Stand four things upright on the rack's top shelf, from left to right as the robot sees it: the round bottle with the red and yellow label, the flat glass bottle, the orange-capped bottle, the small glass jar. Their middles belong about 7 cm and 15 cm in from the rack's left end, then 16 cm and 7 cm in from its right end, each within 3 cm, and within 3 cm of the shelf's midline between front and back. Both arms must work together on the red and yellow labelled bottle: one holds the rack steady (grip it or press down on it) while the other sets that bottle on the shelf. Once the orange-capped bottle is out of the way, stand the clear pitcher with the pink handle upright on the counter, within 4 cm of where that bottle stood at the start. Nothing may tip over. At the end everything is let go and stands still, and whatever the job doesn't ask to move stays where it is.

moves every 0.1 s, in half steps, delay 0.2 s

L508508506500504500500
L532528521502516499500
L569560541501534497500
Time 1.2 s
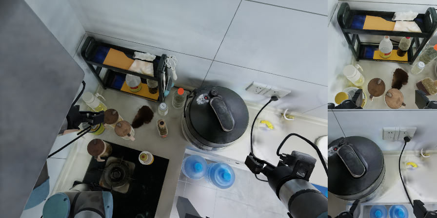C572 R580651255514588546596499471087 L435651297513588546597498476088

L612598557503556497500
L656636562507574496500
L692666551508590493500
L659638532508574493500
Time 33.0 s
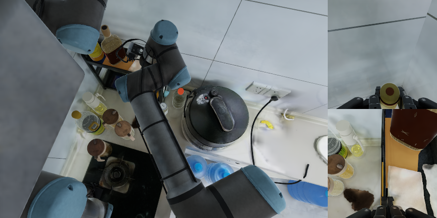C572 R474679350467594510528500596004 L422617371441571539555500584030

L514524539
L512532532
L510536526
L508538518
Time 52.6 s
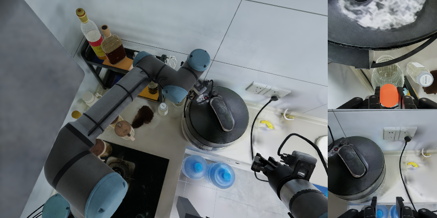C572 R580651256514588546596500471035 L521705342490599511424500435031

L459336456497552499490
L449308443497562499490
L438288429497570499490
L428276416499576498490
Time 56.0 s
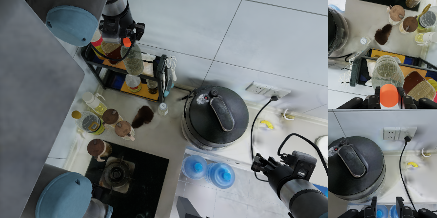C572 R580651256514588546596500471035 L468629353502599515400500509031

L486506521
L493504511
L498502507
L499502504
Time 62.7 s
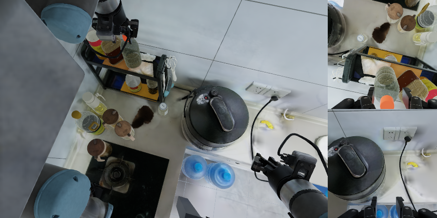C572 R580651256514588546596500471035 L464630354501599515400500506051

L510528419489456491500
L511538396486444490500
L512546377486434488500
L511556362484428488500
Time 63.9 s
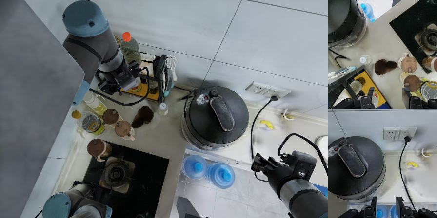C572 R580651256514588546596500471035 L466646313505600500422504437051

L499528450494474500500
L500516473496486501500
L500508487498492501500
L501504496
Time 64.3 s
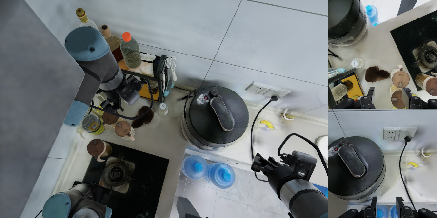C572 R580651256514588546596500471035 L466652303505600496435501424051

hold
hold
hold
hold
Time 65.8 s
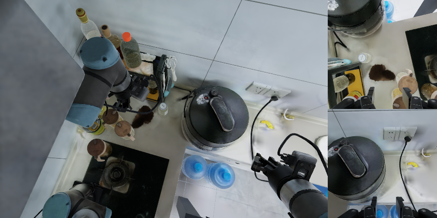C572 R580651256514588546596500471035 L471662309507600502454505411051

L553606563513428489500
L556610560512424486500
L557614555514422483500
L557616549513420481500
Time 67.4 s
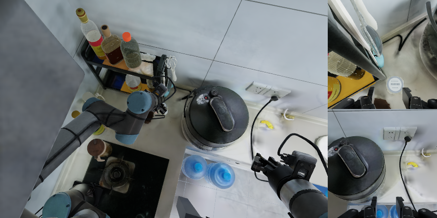C572 R580651256514588546596500471035 L493710326519592535571512431051

L513542488502464479500
L510534491501470483500
L506524492500480487500
L505516494500486494500
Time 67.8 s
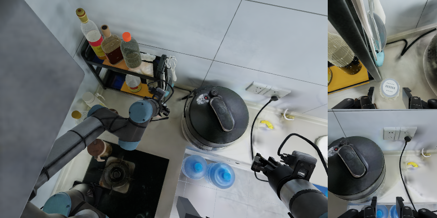C572 R580651256514588546596500471035 L496716325522589540584504446051

L501510497499492496500
L501506497
L500504500
hold
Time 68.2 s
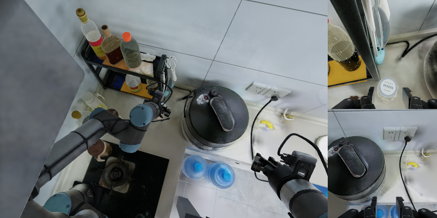C572 R580651256514588546596500471035 L496718324522588541588500452051

hold
hold
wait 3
L503508503500502500511
L505516509502500499511
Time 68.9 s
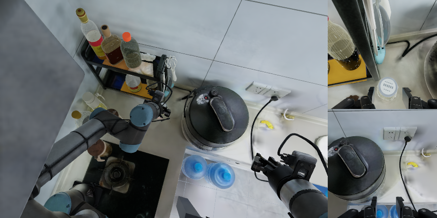C572 R580651256514588546596500471035 L496719324522589541588500453051

L508524512502500499511
L509530516502500499511
L509534516
L510534518
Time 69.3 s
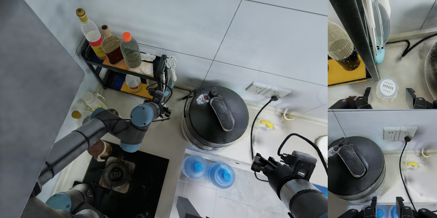C572 R580651256514588546596500471035 L497721325522588541588500452062

L510534520
L510534520
L510532518
L510530518
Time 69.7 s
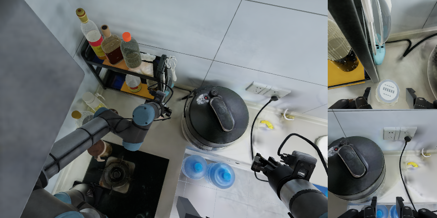C572 R580651256514588546596500471035 L498725326522588541588500452062

L509526514
L506522513
L505514509500500500460
L504508507500500500460
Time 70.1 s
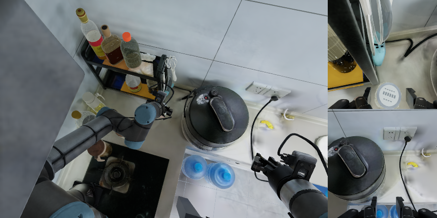C572 R580651256514588546596500471035 L499729328522588541588500452062

L502504506500500500460
L501500504
L501500502500500500460
L500502500500500500460
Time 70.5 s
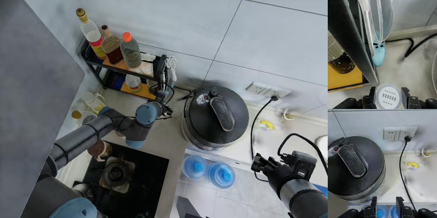C572 R580651256514588546596500471035 L499730329522588541588500452044

L500502500500500500460
L500502500500500500460
L500494500
L500484500
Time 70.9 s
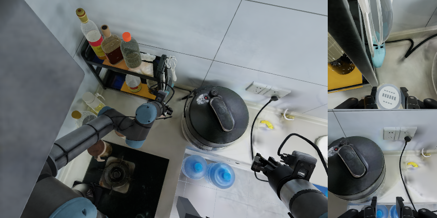C572 R580651256514588546596500471035 L500730329522588541588500452042

L500474500
L500462500
L501450502
L501446502
L501444502
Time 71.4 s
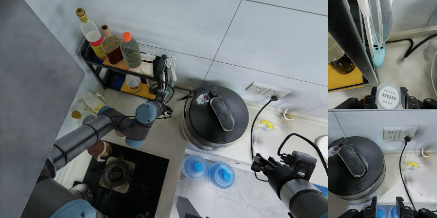C572 R580651256514588546596500471035 L499729329522589541588500452042

L501444502
L501444502
L501444502
L501444504
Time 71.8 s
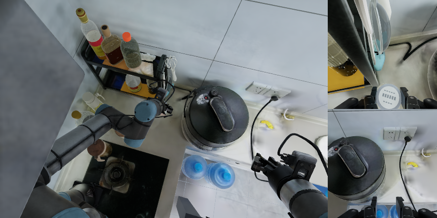C572 R580651256514588546596500471035 L499723329522589541588500452042

L501444504
L501444502
L501444502
L501444502
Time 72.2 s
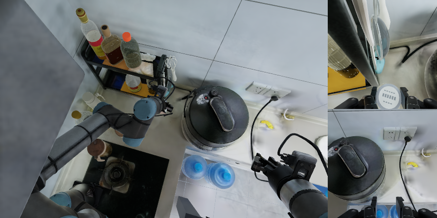C572 R580651256514588546596500471035 L499717329522589541588500452042

L501442502
L501442502
L501442502
L501444502
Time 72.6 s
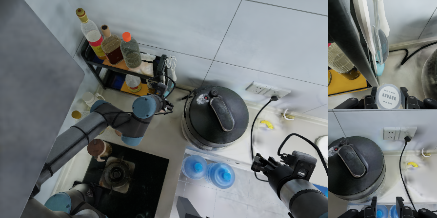C572 R580651256514588546596500471035 L499711329522589541588500452042

L501444502
L501444502
L501444502
L501442502
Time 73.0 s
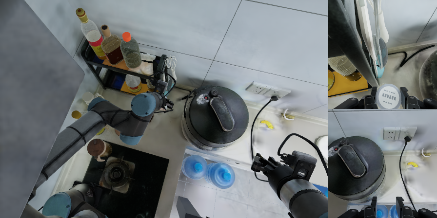C572 R580651256514588546596500471035 L499705329522589541588500452042

L501442502
L501442502
L501444502
L500444500
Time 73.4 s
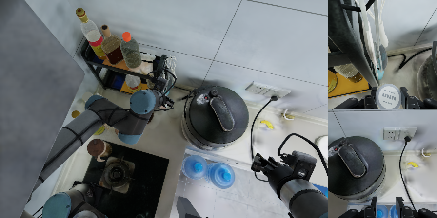C572 R580651256514588546596500471035 L500699329522589541588500452042

L500444500
L500444500
L500442500
L501454502
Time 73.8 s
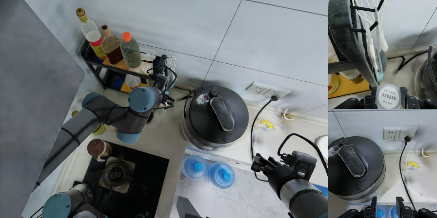C572 R580651256514588546596500471035 L500693329522589541588500452042

L501466502
L501478502
L501486502
L500490500
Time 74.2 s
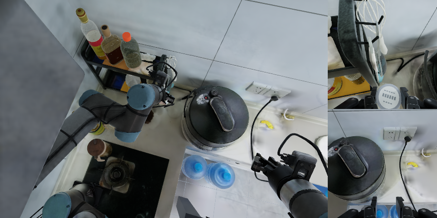C572 R580651256514588546596500471035 L500688329522589541588500452042

L500492500
L500496500
hold
hold
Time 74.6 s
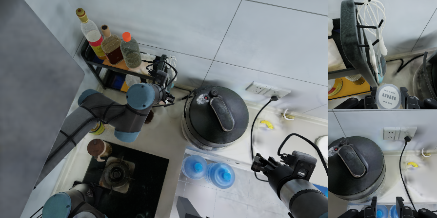C572 R580651256514588546596500471035 L500687329522588541588500452042

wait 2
L498500501
L494496502498492501490
L491490505494484502490
L485482507490470501490
L480472510488460502490
L474464510485448500490
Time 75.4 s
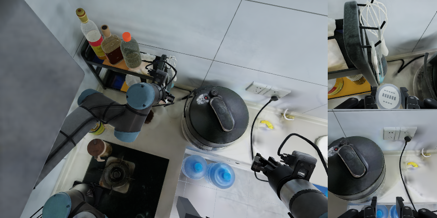C572 R580651256514588546596500471035 L499686330521589541589500455042

L468456510485438500490
L461446508486430502490
L456436507486422502490
L451428503489416504490
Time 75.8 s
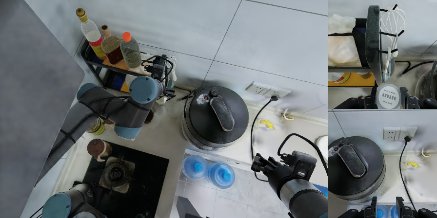C572 R580651256514588546596500471035 L496682331513591540596498474042

L446420500493414504490
L442412495495412506490
L439408492500412508490
L438404488502414508490
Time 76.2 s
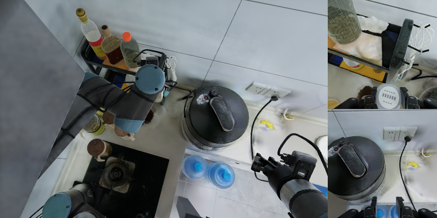C572 R580651256514588546596500471035 L490673332499593537600498507042

L439404486507418508490
L441406485509424510490
L445410484511430509490
L448418483513438508490
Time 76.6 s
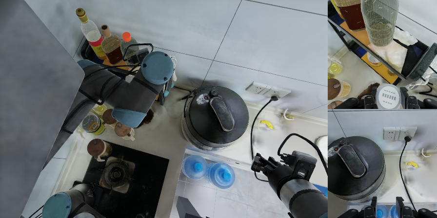C572 R580651256514588546596500471035 L483662331483592535591501542042

L455428485513448507490
L464442486510458505490
L474458489508470504490
L483474493505480503490
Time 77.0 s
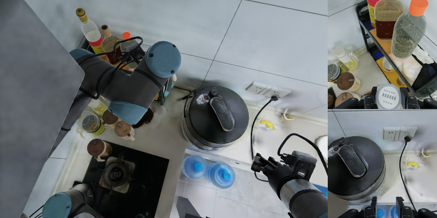C572 R580651256514588546596500471035 L476651329471590533576501565042

L491486497503490503490
L495494497
hold
hold
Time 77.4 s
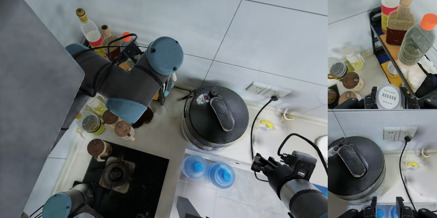C572 R580651256514588546596500471035 L474647328467589532569500572042

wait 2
L505502511
L509500522
L512500532
L513500540
